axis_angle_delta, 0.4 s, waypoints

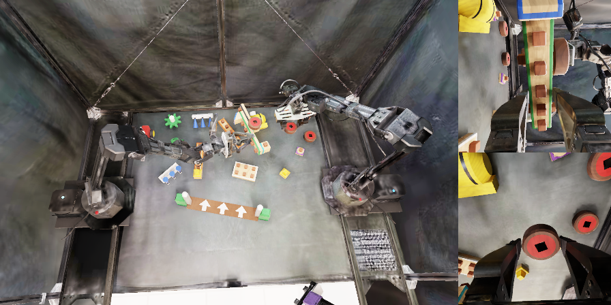R 251 -261 100, -1 -1 -100, 11 -99 1, 51. L 195 -94 127, 33 -94 1, 0 1 100, 31. Camera -276 10 1033, 42 -2 -91, -5 -100 0

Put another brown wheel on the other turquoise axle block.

right position: -5.2 8.6 7.2; rotation: 0.28 0.08 -0.96 5.8; gripper: 1.1
left gripper: 0.0
